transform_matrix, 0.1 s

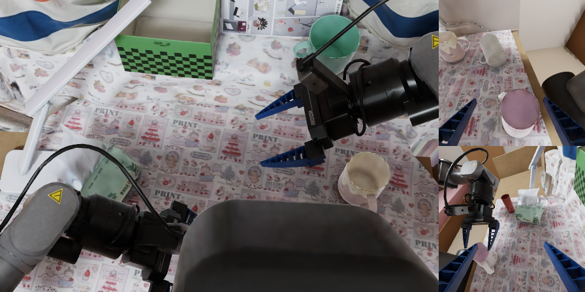R 413 -41 259, -21 87 -44, 95 8 -30, 100. L 235 46 129, -14 -87 -48, -99 16 0, 100. Camera 24 14 1040, 43 2 -90, 5 -100 0
right matrix: 0.223 0.951 -0.213 0.413 0.487 0.081 0.870 -0.041 0.845 -0.297 -0.445 0.259; gripper: 0.100
left matrix: -0.078 -0.988 -0.136 0.235 -0.470 0.156 -0.868 0.046 0.879 -0.004 -0.477 0.129; gripper: 0.100

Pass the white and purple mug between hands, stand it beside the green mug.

right matrix: 0.223 0.951 -0.213 0.413 0.487 0.081 0.870 -0.042 0.844 -0.298 -0.446 0.259; gripper: 0.101
left matrix: -0.084 -0.986 -0.144 0.216 -0.463 0.166 -0.871 0.038 0.883 -0.006 -0.470 0.125; gripper: 0.101
